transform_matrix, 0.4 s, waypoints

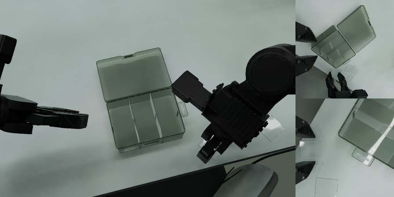R 328 -182 27, 1 0 -100, 53 -85 0, 49. L 415 93 160, 0 -70 -71, -58 -58 57, 29. Camera 149 19 845, 37 -9 -93, -24 -97 0
right matrix: 0.851 0.526 0.010 0.328 0.526 -0.851 0.002 -0.182 0.010 0.003 -1.000 0.027; gripper: 0.049
left matrix: 0.814 -0.580 0.004 0.415 -0.410 -0.581 -0.703 0.093 0.411 0.571 -0.711 0.160; gripper: 0.029

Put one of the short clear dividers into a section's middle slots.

right matrix: 0.781 0.583 0.224 0.350 0.553 -0.812 0.186 -0.171 0.290 -0.022 -0.957 0.070; gripper: 0.036
left matrix: 0.814 -0.581 0.004 0.415 -0.411 -0.580 -0.703 0.093 0.411 0.571 -0.711 0.160; gripper: 0.028
